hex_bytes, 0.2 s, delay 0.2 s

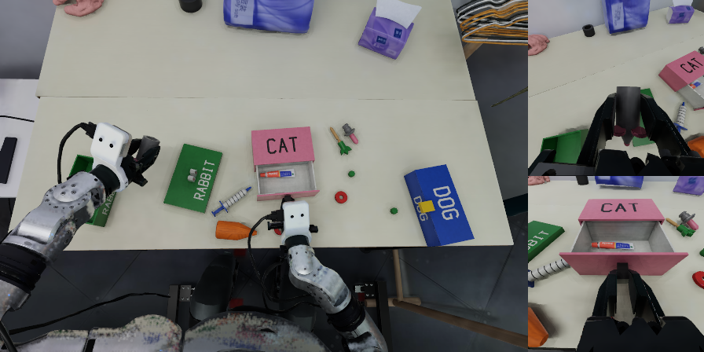R 78 659 123, -8 53 84, 100 0 10, 14. L -208 528 207, 36 56 75, 90 -1 -43, 30. Camera 691, 3 96 27, 100 -3 0

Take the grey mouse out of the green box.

7FD7F07FA7F280A7F9A8084A9538867E5903816FFF
